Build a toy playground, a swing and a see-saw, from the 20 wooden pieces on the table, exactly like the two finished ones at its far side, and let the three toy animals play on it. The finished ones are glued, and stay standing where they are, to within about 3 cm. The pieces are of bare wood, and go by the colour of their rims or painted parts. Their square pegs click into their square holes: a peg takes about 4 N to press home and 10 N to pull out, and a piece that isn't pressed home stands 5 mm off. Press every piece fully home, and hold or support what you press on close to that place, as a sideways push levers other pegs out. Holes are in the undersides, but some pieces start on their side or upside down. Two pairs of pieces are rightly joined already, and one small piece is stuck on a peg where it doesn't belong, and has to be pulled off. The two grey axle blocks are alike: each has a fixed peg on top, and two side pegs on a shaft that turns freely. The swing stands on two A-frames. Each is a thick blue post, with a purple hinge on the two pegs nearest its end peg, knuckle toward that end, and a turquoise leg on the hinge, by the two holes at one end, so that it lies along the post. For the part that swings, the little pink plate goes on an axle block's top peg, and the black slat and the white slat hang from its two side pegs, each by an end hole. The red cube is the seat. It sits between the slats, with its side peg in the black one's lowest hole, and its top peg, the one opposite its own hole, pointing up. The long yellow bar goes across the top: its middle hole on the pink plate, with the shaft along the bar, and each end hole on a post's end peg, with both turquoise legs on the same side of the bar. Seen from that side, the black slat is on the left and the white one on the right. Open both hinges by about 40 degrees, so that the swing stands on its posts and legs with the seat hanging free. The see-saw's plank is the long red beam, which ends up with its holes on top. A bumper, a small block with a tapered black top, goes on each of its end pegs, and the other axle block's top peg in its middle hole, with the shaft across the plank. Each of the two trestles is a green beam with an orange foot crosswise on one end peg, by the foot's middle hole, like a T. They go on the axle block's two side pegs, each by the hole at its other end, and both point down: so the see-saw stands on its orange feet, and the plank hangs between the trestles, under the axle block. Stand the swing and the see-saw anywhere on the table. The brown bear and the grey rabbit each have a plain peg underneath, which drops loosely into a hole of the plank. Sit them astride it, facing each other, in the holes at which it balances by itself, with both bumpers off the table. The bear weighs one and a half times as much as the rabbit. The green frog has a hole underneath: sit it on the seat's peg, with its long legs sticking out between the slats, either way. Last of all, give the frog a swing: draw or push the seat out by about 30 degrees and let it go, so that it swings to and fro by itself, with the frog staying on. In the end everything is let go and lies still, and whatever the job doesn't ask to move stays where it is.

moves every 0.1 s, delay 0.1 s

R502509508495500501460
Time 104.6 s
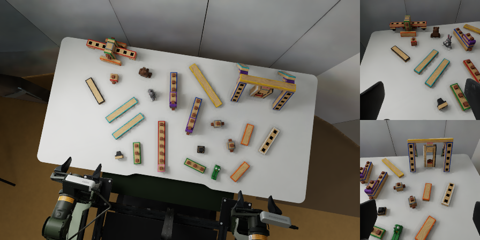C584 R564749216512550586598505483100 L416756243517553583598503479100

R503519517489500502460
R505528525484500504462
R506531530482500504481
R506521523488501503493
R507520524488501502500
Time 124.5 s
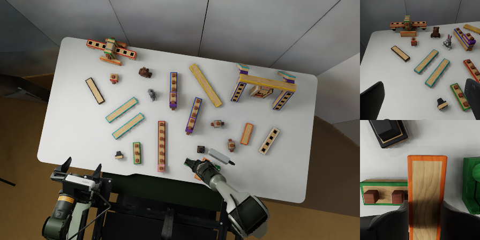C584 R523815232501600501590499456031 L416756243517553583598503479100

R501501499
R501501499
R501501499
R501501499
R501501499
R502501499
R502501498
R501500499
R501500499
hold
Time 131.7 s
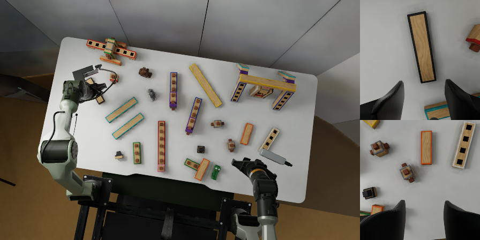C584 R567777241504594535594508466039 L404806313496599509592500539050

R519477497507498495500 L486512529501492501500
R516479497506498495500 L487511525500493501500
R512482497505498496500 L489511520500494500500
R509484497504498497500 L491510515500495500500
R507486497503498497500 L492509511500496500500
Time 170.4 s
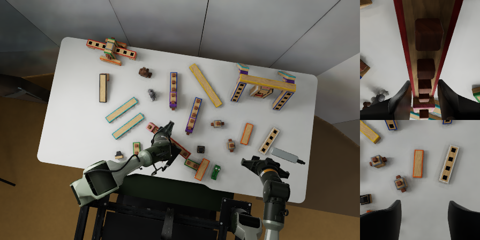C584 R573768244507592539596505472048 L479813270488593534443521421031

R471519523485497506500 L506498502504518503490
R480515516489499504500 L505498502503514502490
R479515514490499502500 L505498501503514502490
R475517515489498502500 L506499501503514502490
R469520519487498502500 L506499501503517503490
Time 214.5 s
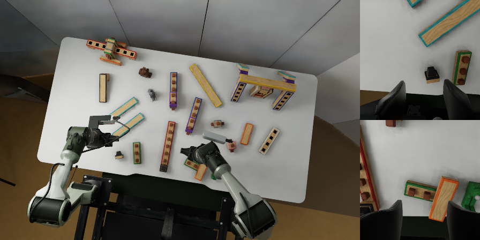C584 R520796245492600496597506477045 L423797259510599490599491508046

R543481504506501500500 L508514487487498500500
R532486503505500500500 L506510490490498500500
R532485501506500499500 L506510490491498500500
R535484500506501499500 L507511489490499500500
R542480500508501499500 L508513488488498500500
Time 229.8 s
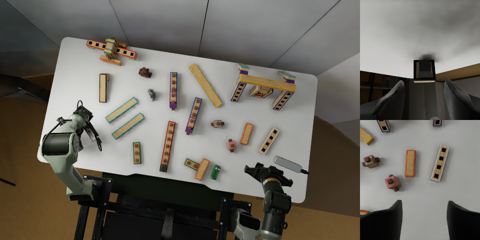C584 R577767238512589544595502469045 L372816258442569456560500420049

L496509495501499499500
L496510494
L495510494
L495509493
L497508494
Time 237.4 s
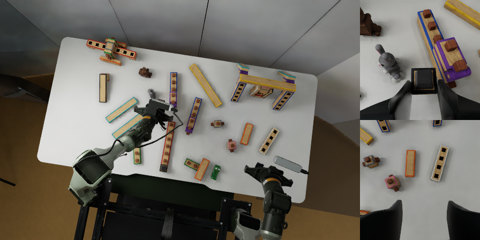C584 R577767238512589544595502469045 L476807302521574564597491479031

L474497495506473504490
L488498484505481505490
L503498475504489505490
L510497478504495504490
L518496479504502502490
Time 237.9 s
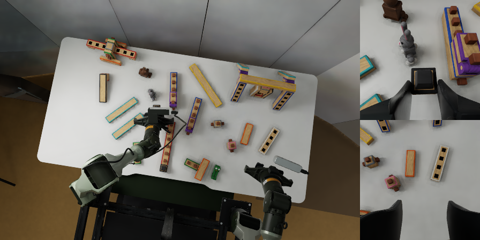C584 R577767238512589544595502469045 L475808294503573568600496500031

L521496481504505502490
L523496481503507501490
L520496484503506501490
L515499488503505501490
L510501491503503501490
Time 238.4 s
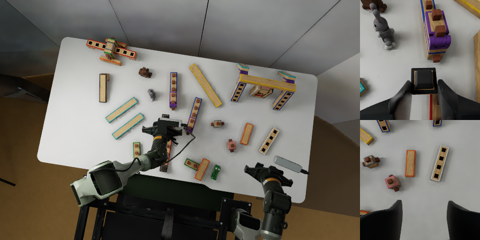C584 R577767238512589544595502469045 L483809286509573568600497491031

L508501494503502501490
L507500496504502500490
L506499498504502500490
L505498499504501500490
L504498500504501501490
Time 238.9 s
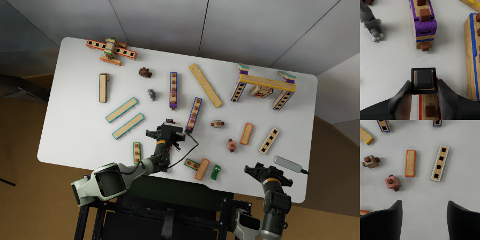C584 R577767238512589544595502469045 L487812281511573567599498486031

L504498499504501500490
L504497500504501500490
L503495502504500500490
L501494504504500500490
L500493505504499500490
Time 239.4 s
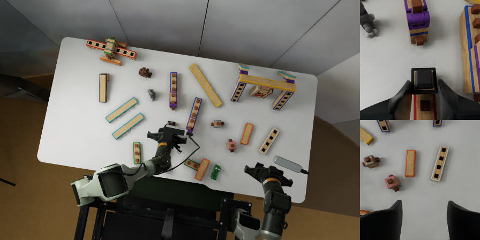C584 R577767238512589544595502469045 L488814279512574567599498483031

L499493506504499500490
L499493506504499500490
L499493505504499500490
L500494505503499500490
L500495503
L501497502
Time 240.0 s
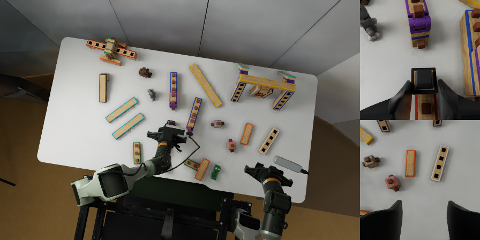C584 R577767238512589544595502469045 L488813280512572569599499484031

hold
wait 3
L500501499
L501503498501501500490
L501504498
L500506498
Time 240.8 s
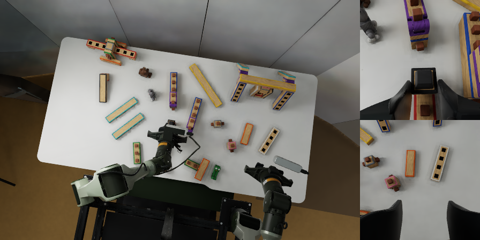C584 R577767238512589544595502469045 L489812281513571570599499483031

L498507498
L497506498
L497505498
L497504498
L497504499
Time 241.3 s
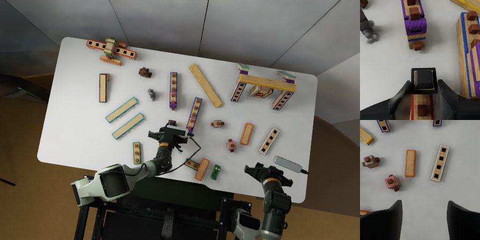C584 R577767238512589544595502469045 L489813280513570570599498483031

L497504499
L497504499
L497502499
L498502499
L498501499
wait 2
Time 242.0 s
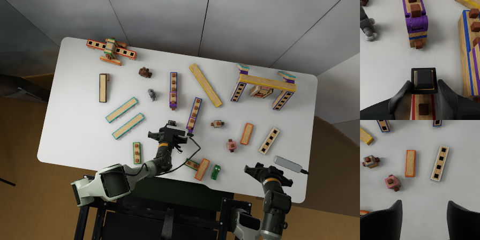C584 R577767238512589544595502469045 L489814280512571570599499484031

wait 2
L500500500
L500501500
hold
L500502500
L500503500
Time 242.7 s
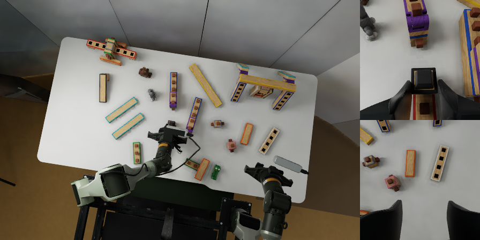C584 R577767238512589544595502469045 L489814280512571569599499484031

L500503500
L500503500
L500503500
L500503500
L500502500
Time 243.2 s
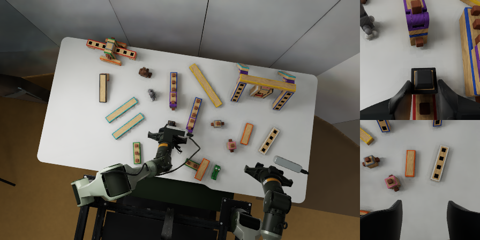C584 R577767238512589544595502469045 L489815280512571569599499484031

L500503500
L500504500
L500503500
L500502500
hold
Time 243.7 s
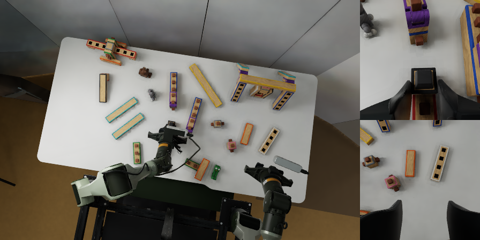C584 R577767238512589544595502469045 L489816280512571569599499484031

hold
L499504499
L498507498498500501490
L498510497
L497513496497500501490
L497515495496500502490
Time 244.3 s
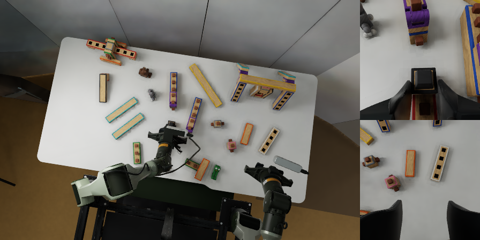C584 R577767238512589544595502469045 L489816280512570570599499484031

L496517494496500502490
L497516494496500502490
L497515495496500501490
L497513495496500501490
L497513495495500502490
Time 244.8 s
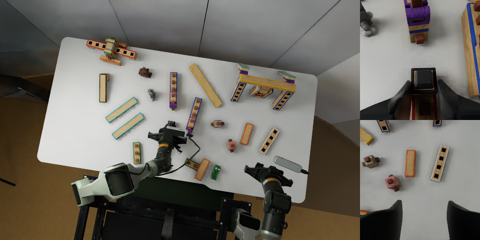C584 R577767238512589544595502469045 L489817280512570570599499484031

L499506498497500501490
L501499500499500500490
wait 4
L500505499498501501490
L498509497497500501490
L498512495495501501490
L497516493494501502490
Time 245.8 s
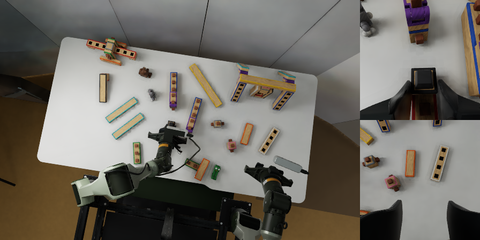C584 R577767238512589544595502469045 L489817280512570570599499484031

L498515493494501502490
L497514494495501502490
L497514494495501502490
L497514494495500501490
L497514494495501501490
L497514494495501501490
L497514494495500501490
L497514494495500501490
L499506497497500501490
L501497501500500500490
L501498501
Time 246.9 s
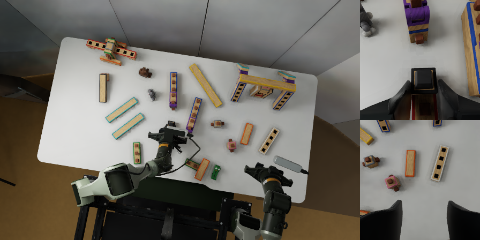C584 R577767238512589544595502469045 L489817280512571570599500484031

hold
hold
hold
L501500500500500500514
L500500500500500500507
L500500500500500500505
